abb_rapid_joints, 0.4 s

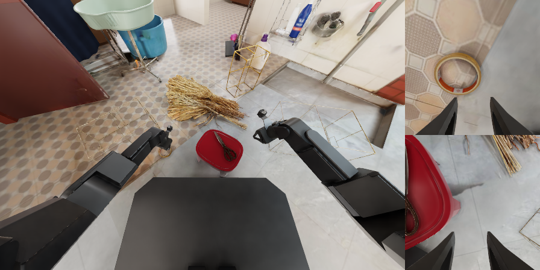R joints -9 38 24 -101 -40 3 69, 501 -248 259, 35 21 -92, 49 -87 -1, 37. L joints 20 -25 -34 63 31 -6 -70, 511 263 91, 1 0 -100, -38 -93 -1, 39. Torso joints 329. Base. Camera 218 26 754, 50 1 -87, 0 -100 -1
T_ROB_R: MoveAbsJ [-9.4,38.4,24.1,-101.2,-39.7,3.5,69.2], vmax, fine, tool0;
T_ROB_R: g_MoveTo 37.1;
T_ROB_L: MoveAbsJ [19.6,-24.7,-33.9,63.0,30.7,-5.6,-69.5], vmax, fine, tool0;
T_ROB_L: g_MoveTo 39.1;
Set_torso [329.2];
Set_base [0.0,0.0,0.0];

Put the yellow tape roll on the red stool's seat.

T_ROB_R: MoveAbsJ [-9.4,39.1,24.1,-101.4,-40.0,3.5,69.1], vmax, fine, tool0;
T_ROB_R: g_MoveTo 38.1;
T_ROB_L: MoveAbsJ [19.6,-24.2,-34.2,62.7,30.7,-5.7,-69.4], vmax, fine, tool0;
T_ROB_L: g_MoveTo 39.8;
Set_base [0.0,0.1,0.0];
